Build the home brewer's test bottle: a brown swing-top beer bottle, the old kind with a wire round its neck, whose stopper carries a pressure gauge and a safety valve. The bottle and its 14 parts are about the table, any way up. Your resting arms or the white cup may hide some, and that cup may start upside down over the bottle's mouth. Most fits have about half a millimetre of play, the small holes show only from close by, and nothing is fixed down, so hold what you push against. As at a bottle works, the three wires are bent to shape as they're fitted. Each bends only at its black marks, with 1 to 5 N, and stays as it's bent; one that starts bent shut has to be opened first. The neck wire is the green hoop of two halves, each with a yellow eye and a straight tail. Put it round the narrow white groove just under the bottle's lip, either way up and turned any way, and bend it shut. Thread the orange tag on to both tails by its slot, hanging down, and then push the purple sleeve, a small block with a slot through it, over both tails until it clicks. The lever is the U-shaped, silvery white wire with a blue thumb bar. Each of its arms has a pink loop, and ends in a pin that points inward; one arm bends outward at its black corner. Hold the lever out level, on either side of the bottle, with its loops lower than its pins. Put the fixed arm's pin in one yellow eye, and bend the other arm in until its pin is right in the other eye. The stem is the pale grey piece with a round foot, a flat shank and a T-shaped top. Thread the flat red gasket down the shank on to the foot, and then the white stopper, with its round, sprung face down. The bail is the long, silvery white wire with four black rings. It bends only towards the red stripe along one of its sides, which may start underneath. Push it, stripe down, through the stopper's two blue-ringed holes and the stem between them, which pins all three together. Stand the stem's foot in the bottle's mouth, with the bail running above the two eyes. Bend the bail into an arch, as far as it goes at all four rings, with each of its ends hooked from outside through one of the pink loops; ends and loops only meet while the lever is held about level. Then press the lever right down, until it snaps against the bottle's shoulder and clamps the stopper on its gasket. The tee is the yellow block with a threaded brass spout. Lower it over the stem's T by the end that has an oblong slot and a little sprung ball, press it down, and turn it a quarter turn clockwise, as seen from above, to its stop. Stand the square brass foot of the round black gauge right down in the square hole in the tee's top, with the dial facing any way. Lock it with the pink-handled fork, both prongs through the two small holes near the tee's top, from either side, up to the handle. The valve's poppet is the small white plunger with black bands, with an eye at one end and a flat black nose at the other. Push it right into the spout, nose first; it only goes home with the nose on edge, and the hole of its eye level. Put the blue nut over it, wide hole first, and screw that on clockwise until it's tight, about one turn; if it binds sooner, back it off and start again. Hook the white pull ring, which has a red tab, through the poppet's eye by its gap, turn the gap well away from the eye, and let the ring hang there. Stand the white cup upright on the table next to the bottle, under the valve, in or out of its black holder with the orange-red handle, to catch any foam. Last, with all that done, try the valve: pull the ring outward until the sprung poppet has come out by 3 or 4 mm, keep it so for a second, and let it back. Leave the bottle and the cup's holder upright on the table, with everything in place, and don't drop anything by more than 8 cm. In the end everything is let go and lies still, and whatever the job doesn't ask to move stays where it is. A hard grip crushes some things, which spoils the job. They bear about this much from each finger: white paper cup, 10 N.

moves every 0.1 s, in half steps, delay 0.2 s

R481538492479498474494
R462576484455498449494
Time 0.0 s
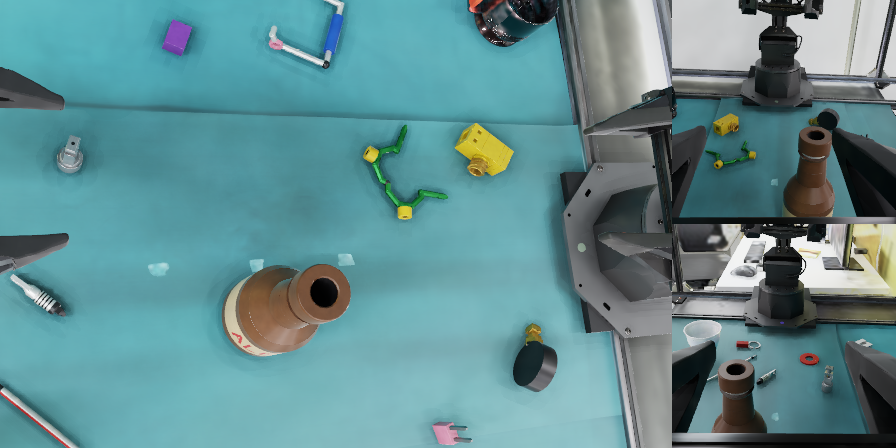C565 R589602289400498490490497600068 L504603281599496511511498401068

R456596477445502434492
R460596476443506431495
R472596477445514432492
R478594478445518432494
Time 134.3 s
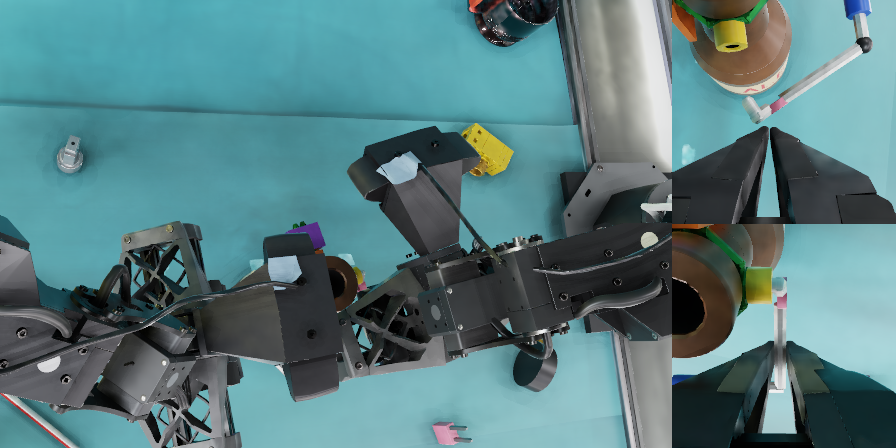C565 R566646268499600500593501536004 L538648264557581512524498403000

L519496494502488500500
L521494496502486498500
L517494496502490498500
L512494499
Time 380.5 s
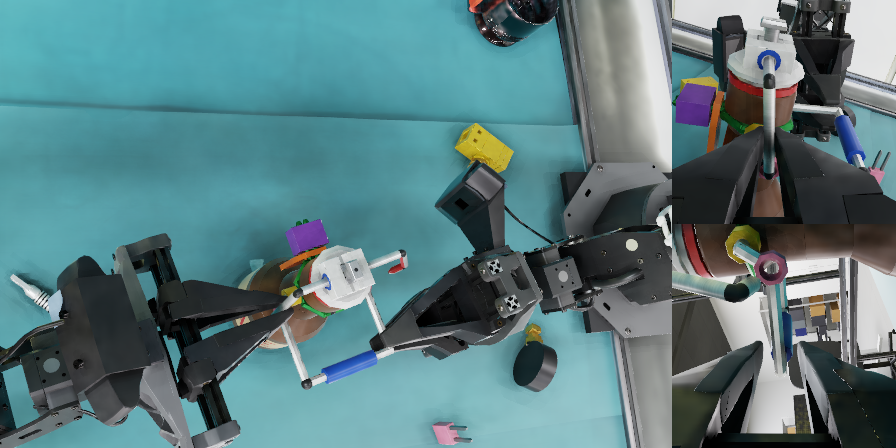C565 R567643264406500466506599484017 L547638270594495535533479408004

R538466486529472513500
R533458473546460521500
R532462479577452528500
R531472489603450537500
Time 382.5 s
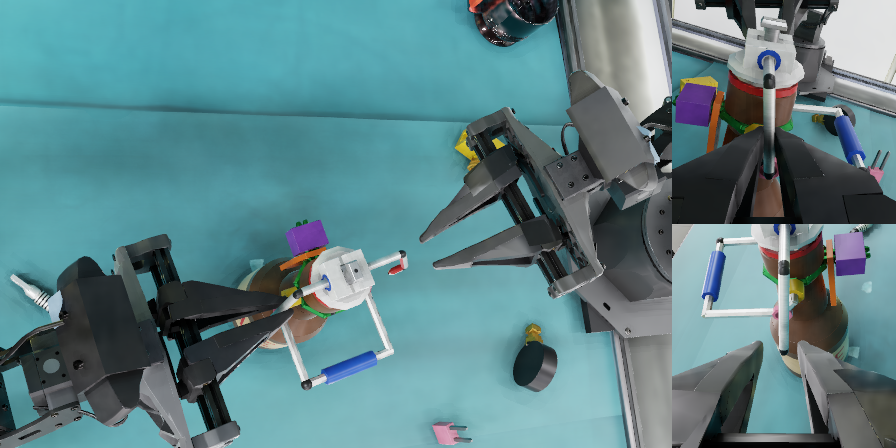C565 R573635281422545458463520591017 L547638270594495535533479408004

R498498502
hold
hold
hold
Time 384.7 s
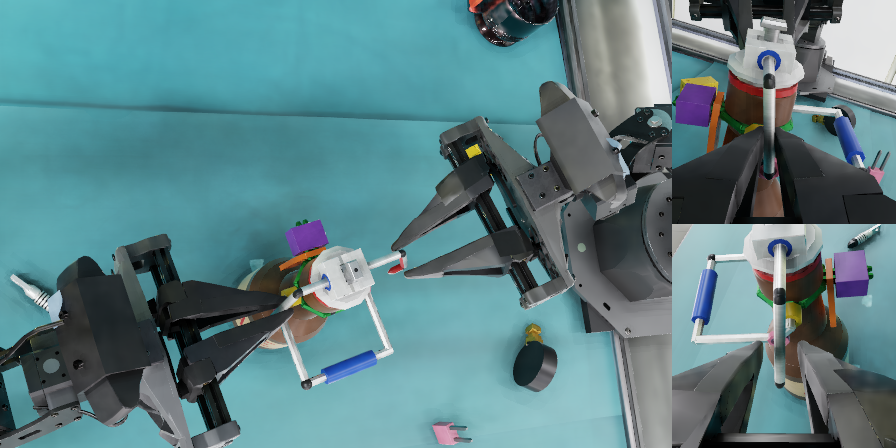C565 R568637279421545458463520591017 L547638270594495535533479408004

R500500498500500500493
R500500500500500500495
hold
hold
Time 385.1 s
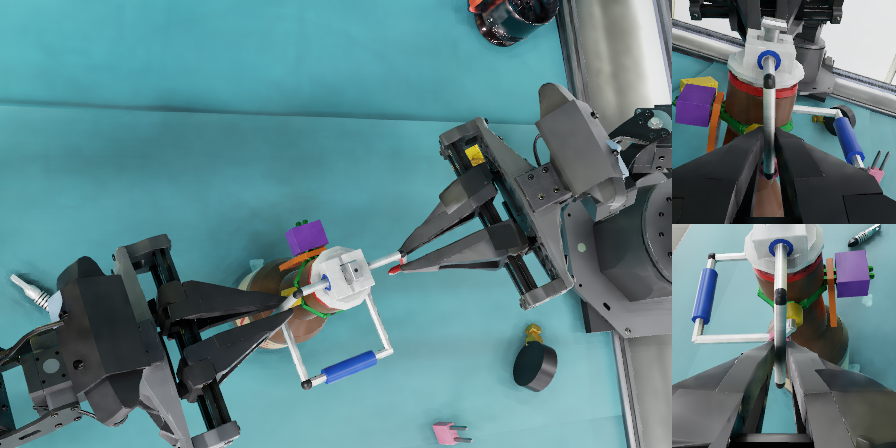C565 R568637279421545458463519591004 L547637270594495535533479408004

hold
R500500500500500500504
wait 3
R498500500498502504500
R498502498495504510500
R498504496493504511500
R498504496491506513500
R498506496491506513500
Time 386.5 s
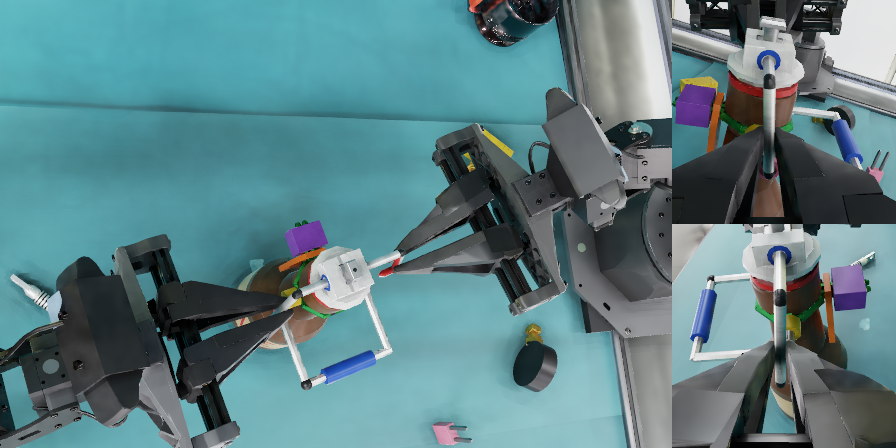C565 R566637278415533459464519591004 L546637270594495535533479408004

R500506496493504509500
R503506494493504507500
R503506494495502508500
R505506494
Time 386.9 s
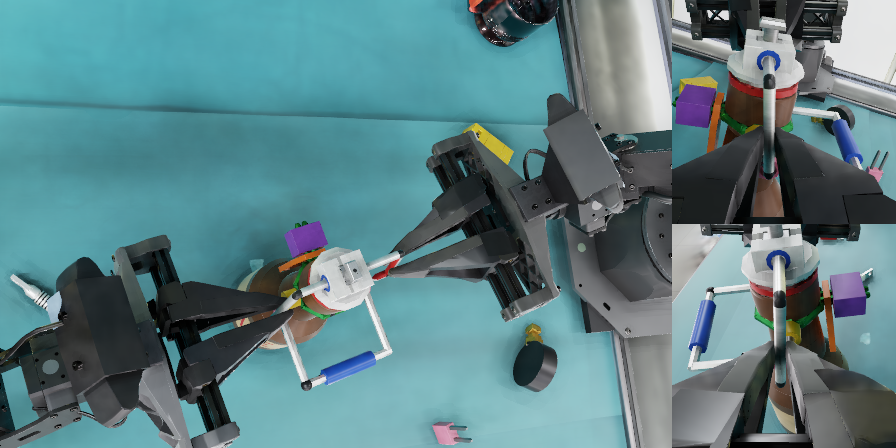C565 R565637278412526460465520591004 L546637269594495535533479408004

R504504496
R504506496
R506504497
R506504497
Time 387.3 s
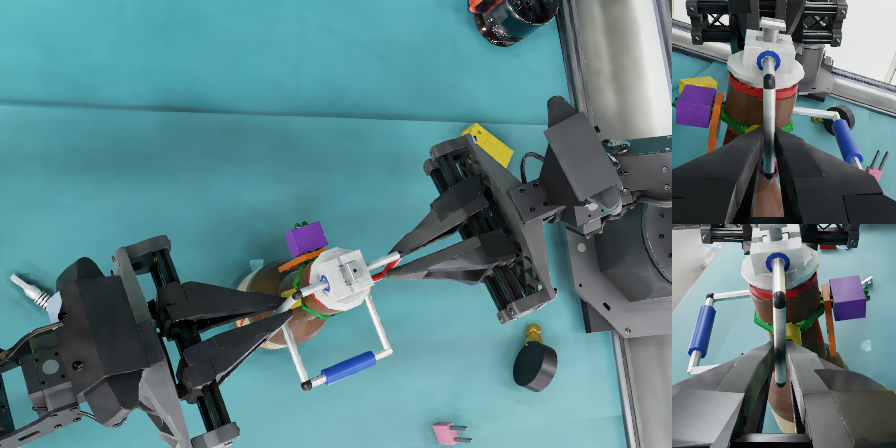C565 R565637278411523461465520591004 L546637269594495535533479408004

R504504496
R506504497
R504504496
R504502496
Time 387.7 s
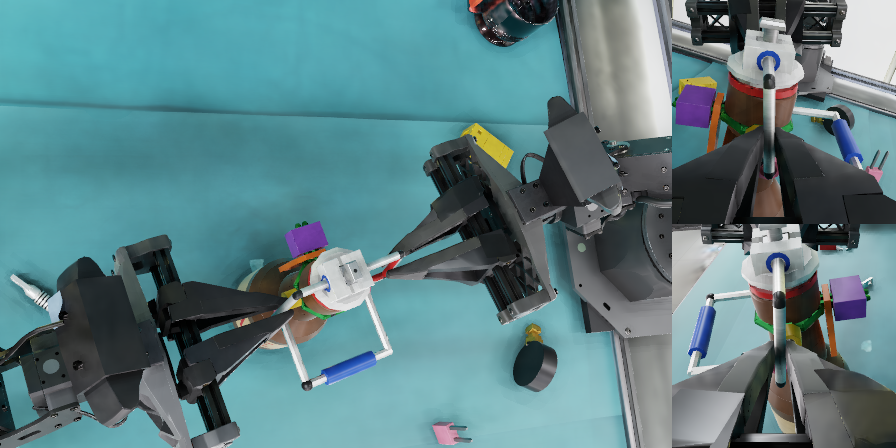C565 R565637278411523461465521591004 L547637269594495535533479408004

R504502498
R502502498
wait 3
R502502498
L500500500
R500504498 L500498500
hold
R500504498
R500504498
R500504500
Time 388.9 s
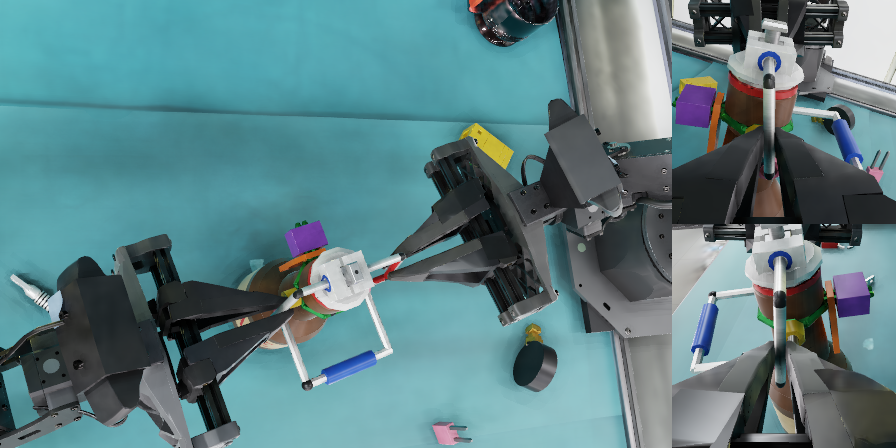C565 R566638277411523461465521591004 L547637270594495535533479408004

hold
R500506500
R500504500
hold
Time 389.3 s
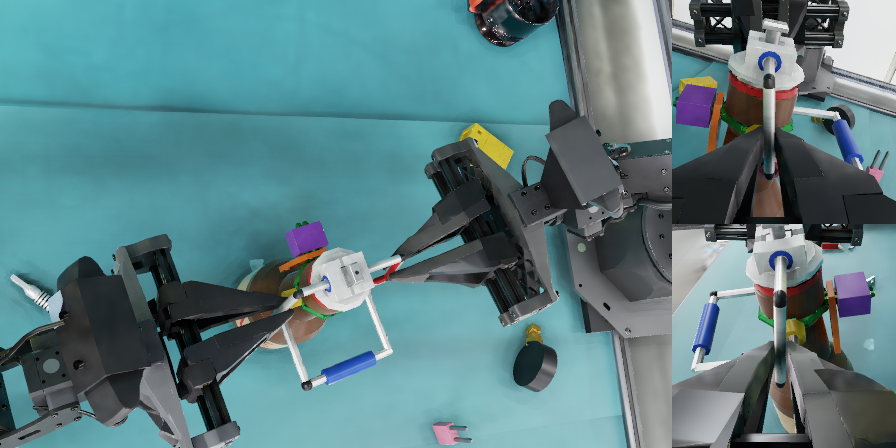C565 R566638277411522460465520591004 L547637270594495535533479408004

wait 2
R498504500
R496502500 L500498498
hold
L500498500
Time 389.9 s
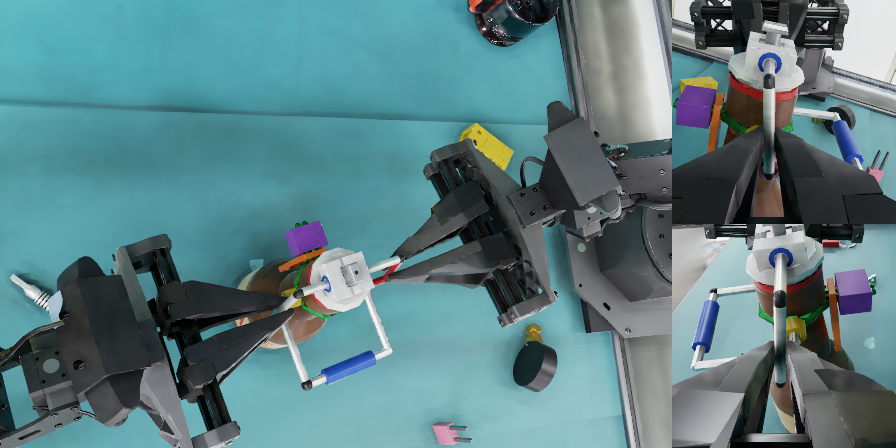C565 R566638277411522460464520591004 L547637270594495535533479408004

hold
L500496500
hold
hold
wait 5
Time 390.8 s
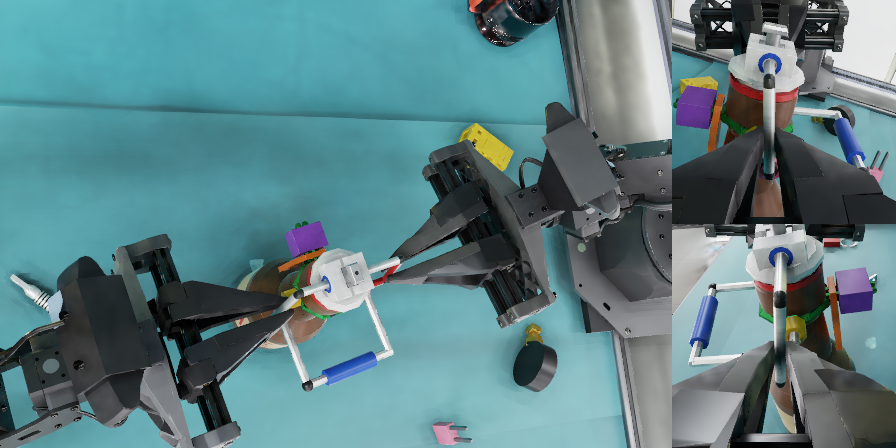C565 R566639277411522460464521591004 L546637270594495535533479408004

hold
hold
hold
hold
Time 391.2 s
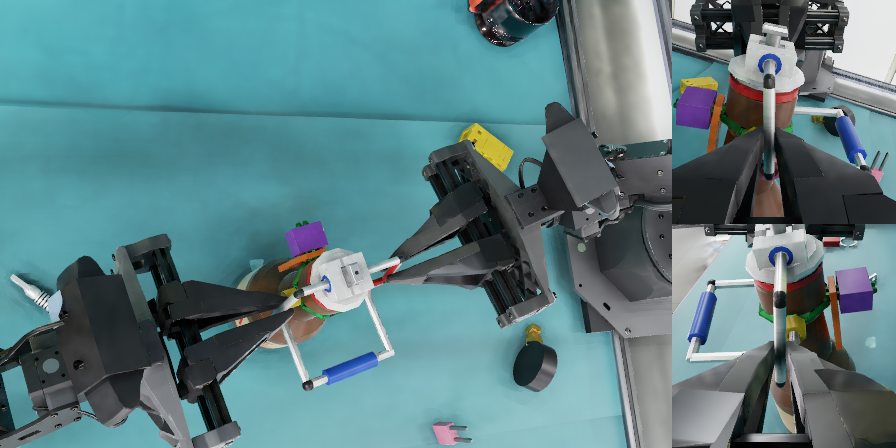C565 R566639277411523460464521591004 L546637270594495535533479408004

R498498500498502504500
R498498500497502508500
R498498500495502510500
R498496500495504510500
R498496500495504510500
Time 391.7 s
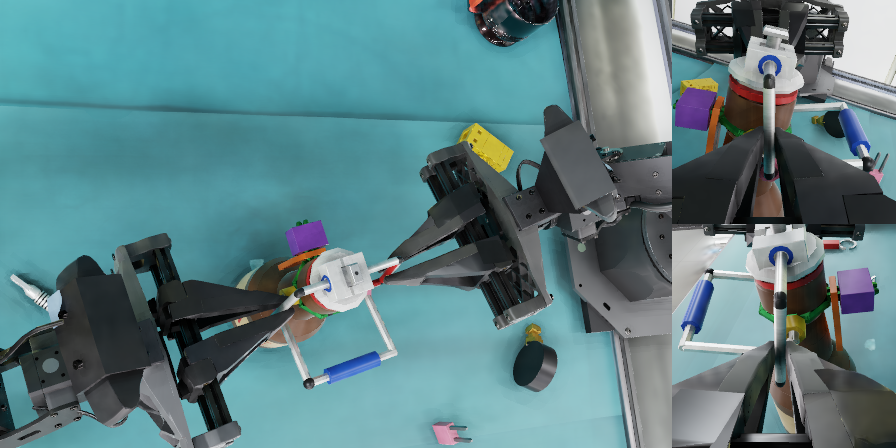C565 R565639277411521460464520591004 L546637270593495535533479408004

R498496500495504512500
R498496500495502512500
R496496500493502511500
R496496500495502510500
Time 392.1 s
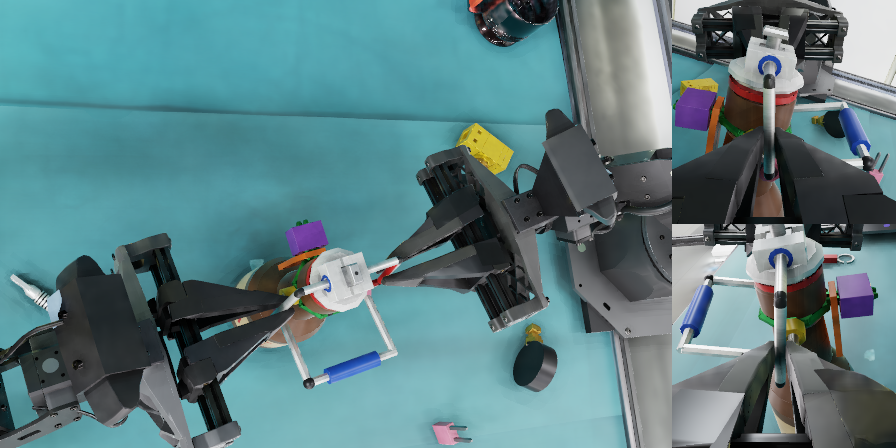C565 R565639277409515461465520591004 L546637270593495535533479408004

R498496500495504510500
R498496500495502508500
R498494500497502506500
R498496500
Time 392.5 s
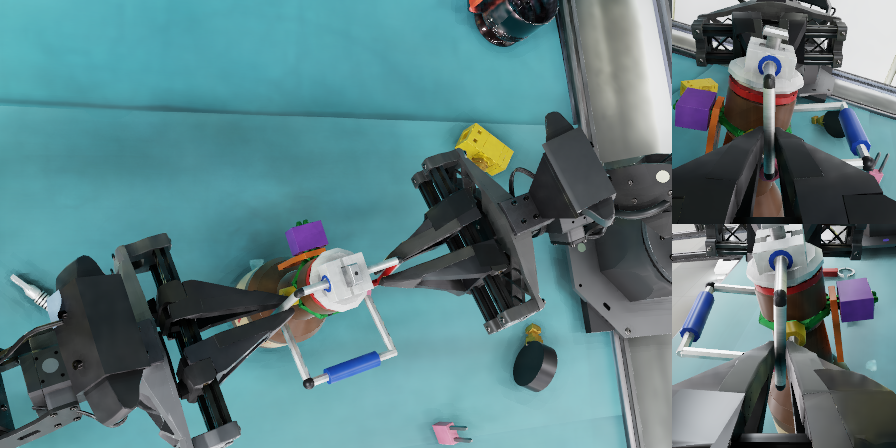C565 R565639276408509462464521591003 L546637270594495535533479408004

R498496500
R498496500
R498494500
R498494500
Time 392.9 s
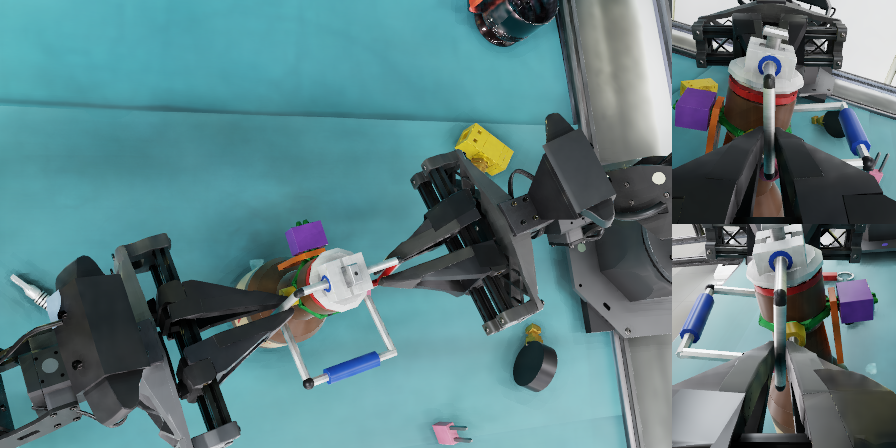C565 R565639276408508462465520591003 L546637270594495535533479408004

R498496500
R498494500
R500494500
R498496500
R498496500
R498494500
R498494500
R498492500
R500492500 L502502500
R498490498
R498490500
R498492498
R500492498
R500492498 L500504500
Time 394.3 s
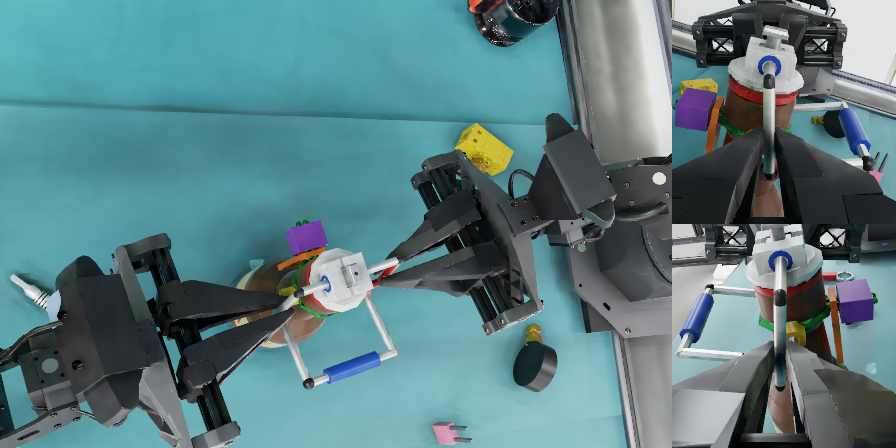C565 R564639276408508463465520591003 L546637270594494535533479408004

R498492498
R500490498
R500490498 L500504500
R500490498
R500490498
R500490498
R498492500
R498492500
R500492498
R500492500
R500492502
R500494502498500500500
R500496502
R502494502500500498500
R502496502
R500496502
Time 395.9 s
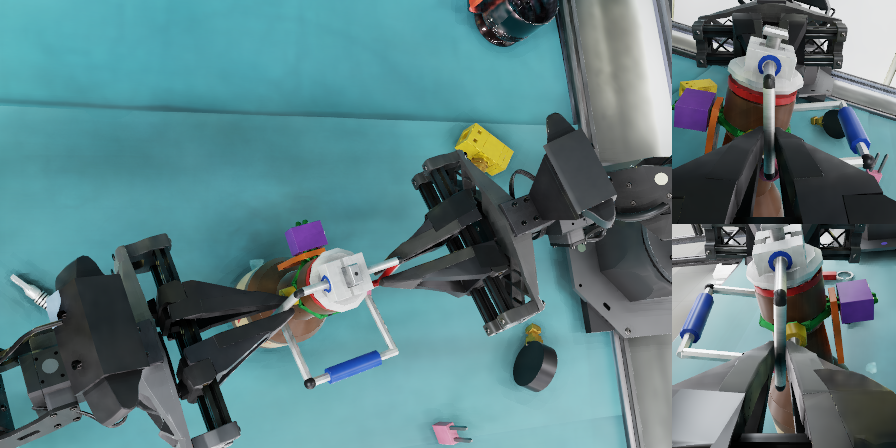C565 R565639276408509463465521591003 L546637270594494535533479408004

R500496502
hold
hold
hold
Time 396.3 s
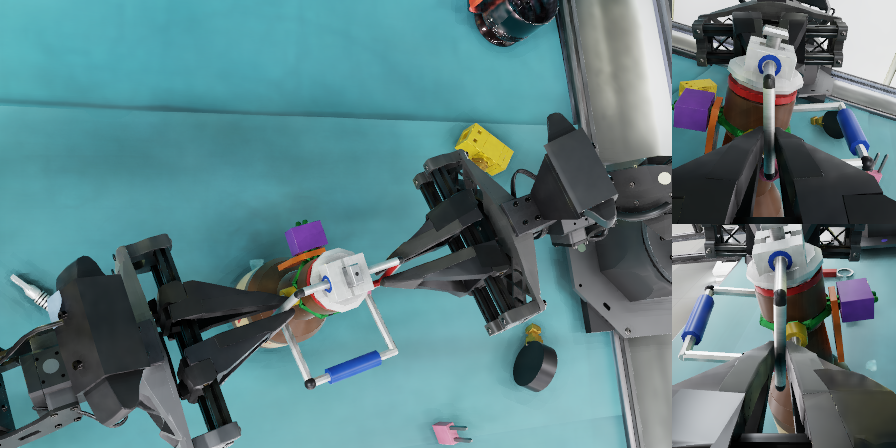C565 R565639276408510463465521591003 L547637270594494535533479408004

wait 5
R500496500
hold
R500494500
R500494500
R500496498
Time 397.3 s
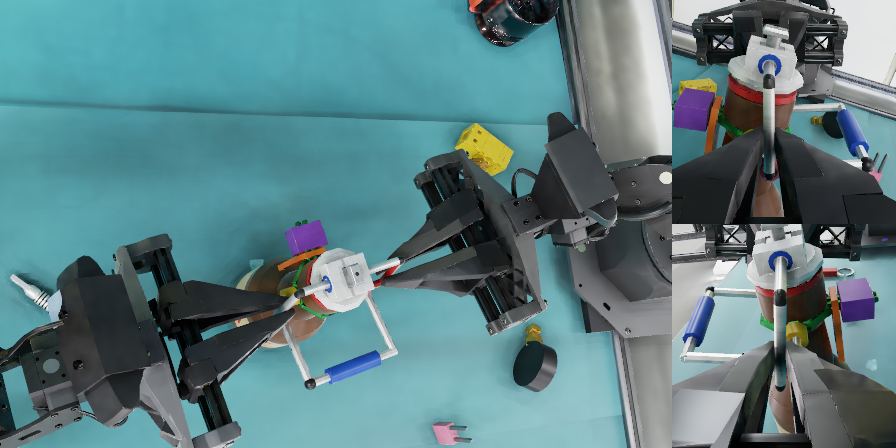C565 R565639276408510462465521591003 L547637270594494535533479408004

hold
R498496498
R498496500
R496496500
R496496498500500504500
R494498497
R494498497
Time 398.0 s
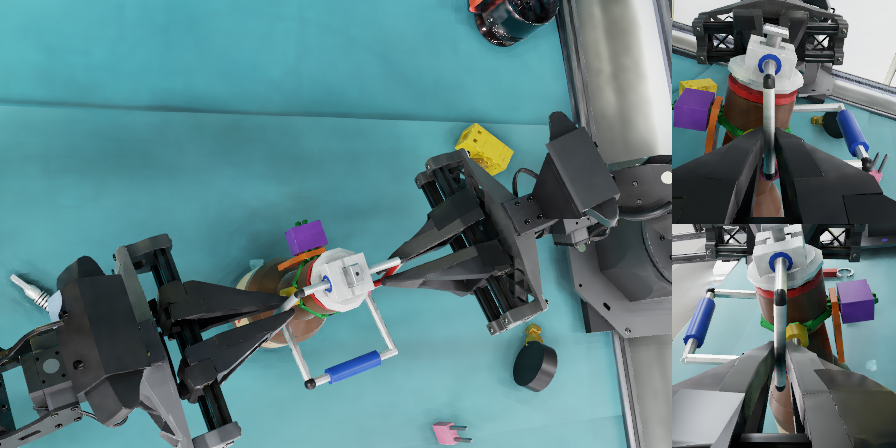C565 R565638276408510463465521591003 L547637270594495535533479408004

R494504495500500502500
R494502497
R494504497500500502500
R494504495
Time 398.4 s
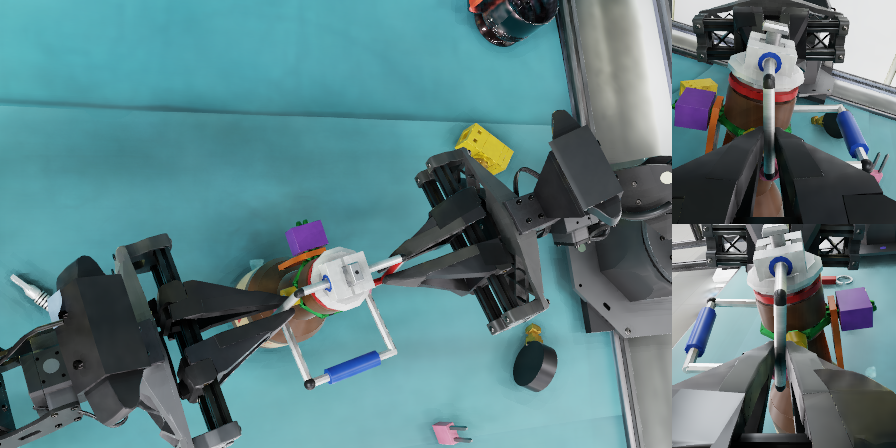C565 R565637277407508463465521591003 L547637270593495535533479408004

R494504495
R494504495
R496502496
R496502498
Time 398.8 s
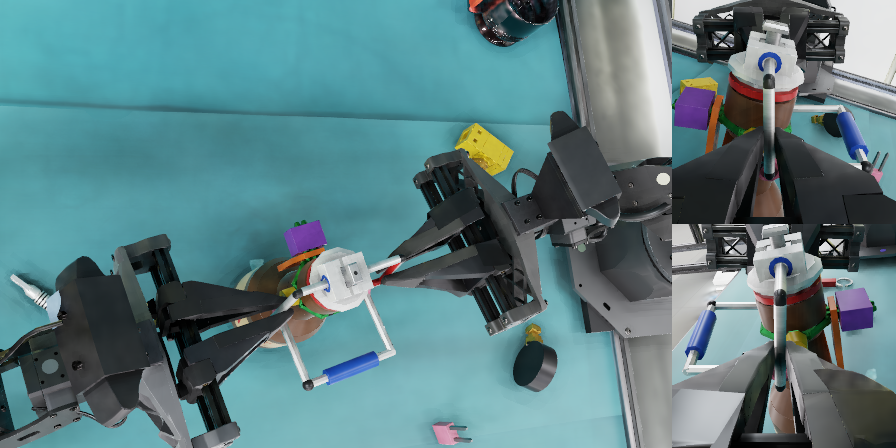C565 R564638276407507463465521591003 L546637269594495535533479408004

R498502496
hold
hold
R498502498 L502496500
R498502498
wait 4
R496502498500498502500 L504496500
R496502498500500504500 L504498502
R494502497498500504500
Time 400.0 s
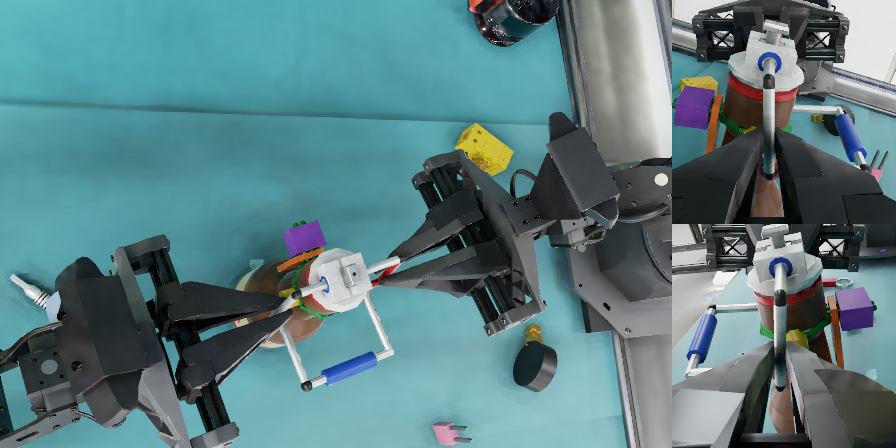C565 R564638276407507463465521591003 L546637269594495535533479408004

R494500499497502506500 L502498502
R496502500 L502496502
R496500500497502506500 L502498504
R496498500497502506500 L502498502
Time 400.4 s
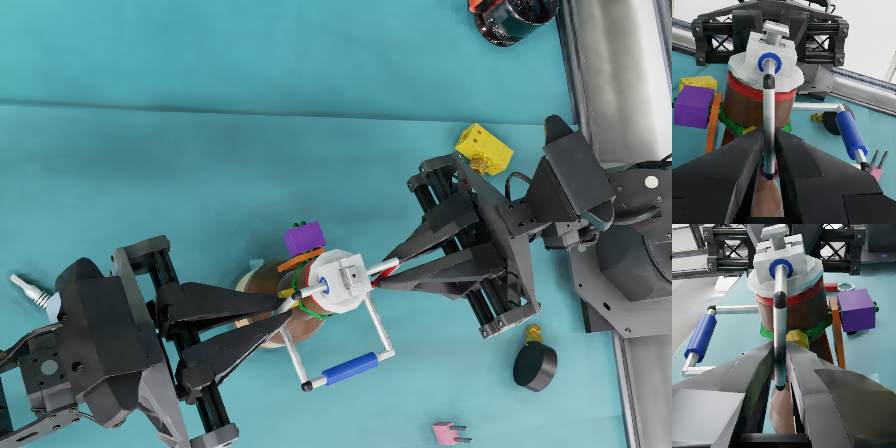C565 R564638276407504463465521591003 L546637269594495535533479408004

R496498500497500508500 L504498502
R496498502
R496498502 L504500504
R498498502 L502500504
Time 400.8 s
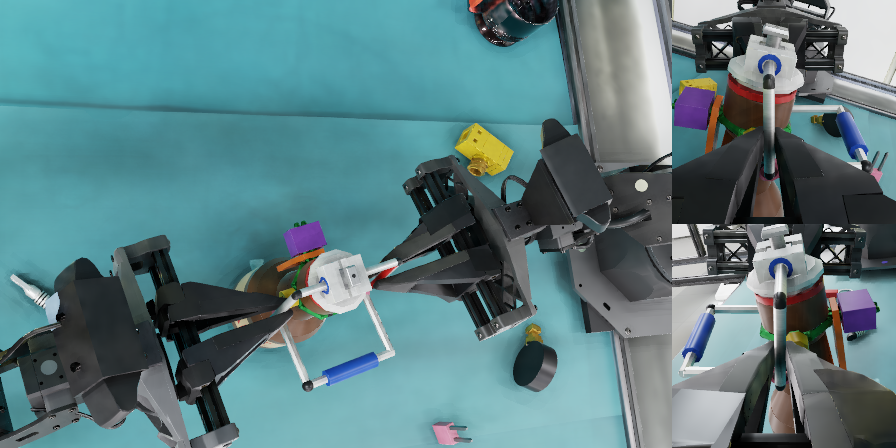C565 R563638276407501463464521591003 L546637269594494535533479408004

hold
hold
R498496502
R498496502 L504500502
hold
R498498502
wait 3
R498498502
R496496502 L502500502
R496498502 L502500500
R494498501 L502500500500500498497
R494496499500500498500 L504498502500498496497
R494498499 L502500502503498494497
R492496499 L502498500501500494497
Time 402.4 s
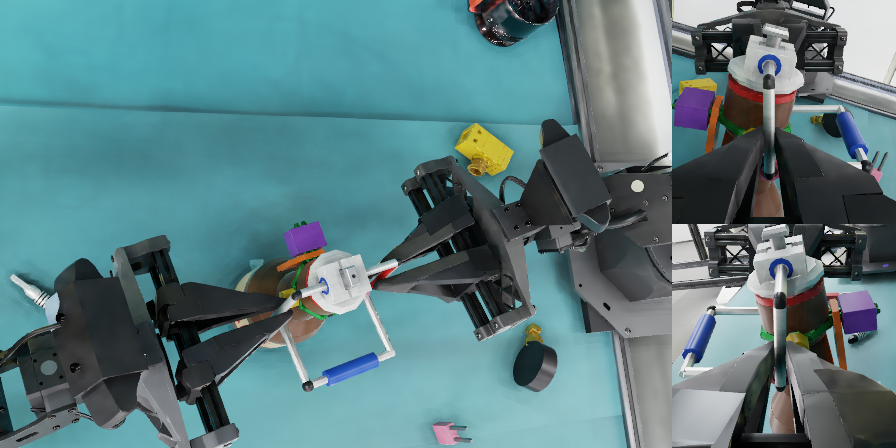C565 R563638276407500463464521591003 L546637269594494535533480408004

R494496499 L504500500501500494497
R494496499
R494496499 L504500500501498494497
R494496499 L504500500501498494497
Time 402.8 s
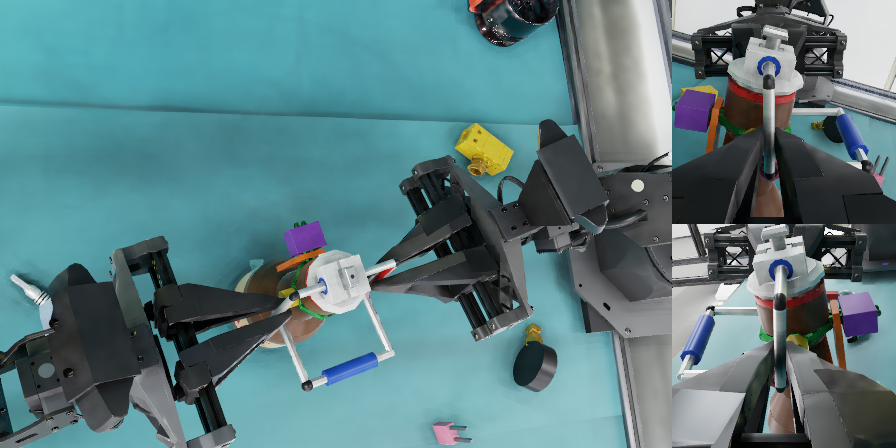C565 R562638275407501463464520591003 L546637269593491535533480408004

R494496499 L504500500499498494497
R496496502 L504498500
R496496502 L504500500
R496496500 L504500500
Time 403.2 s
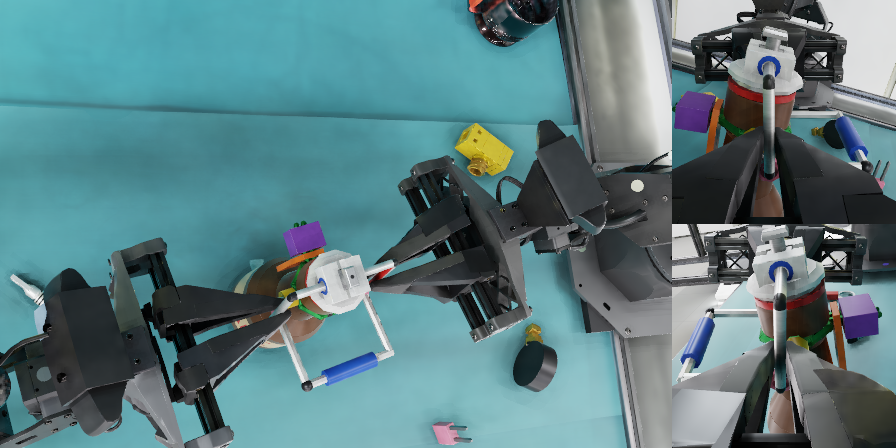C565 R562638275407502463464520591003 L546637269593488536533481408004

R496496500 L504500500
L506498501
L506498503
R496496500 L504500500
R496496500 L506498501
R496496500 L506498503
R498498502 L506500503
R496496500 L504500500
R496496500 L504500500
L506498501
L506498503
R496496500 L504500500
L506498501
R498498500498500498490 L506498501
R496496502 L506498503
R498498502 L506500503
R498496500 L506500503
R498496502 L506500503
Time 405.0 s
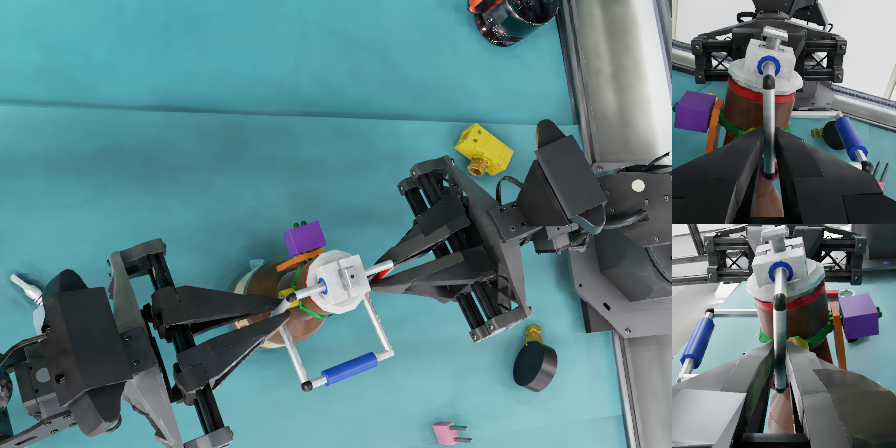C565 R562638275407502463464520591003 L546637269593488536533480408004

R496496500 L506500503498498498497
R496496500 L506500505
R494494501 L506498503498498496497
R494494501 L506498503501498494497
R496496500 L508500505501498494497
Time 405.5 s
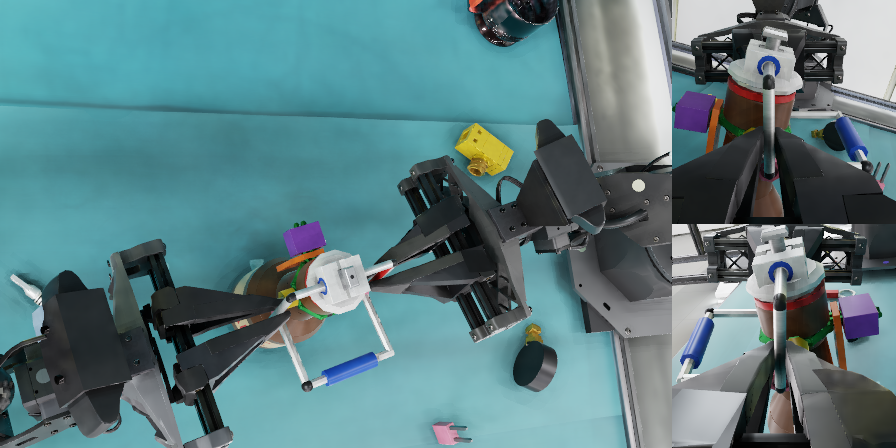C565 R562638275407502463464520591003 L546637269592487536533480408004

R496494500 L508498505499498494497
R496496500 L508500505
R496496500 L507498507
R496496502 L508498505
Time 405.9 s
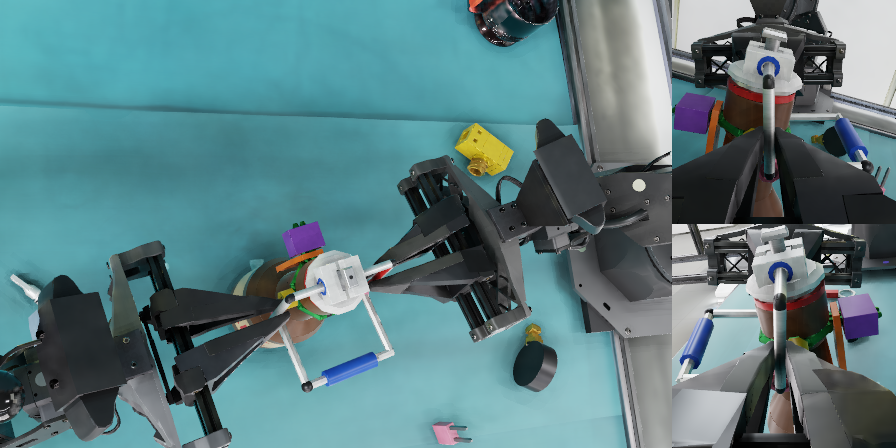C565 R562638275407503463464520591003 L546637269592484536533481408004

R496496500 L508498505
R496496500 L507498507
R496496500 L508498505
R496496500 L508498505
R496496500 L508498505
R496496500 L508498505
R496496500 L507498507
R496496502 L508498505
R496496500 L508498505
R496496500 L508498505
R498498500 L506498505
L504498502500500500497
R500498500 L502500500
R500500500500500500498
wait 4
R500498500500500500514 L502500500500500500514
R500498500500500500511 L502500500500500500510
R500500500500500500507 L502498500500500500506
hold
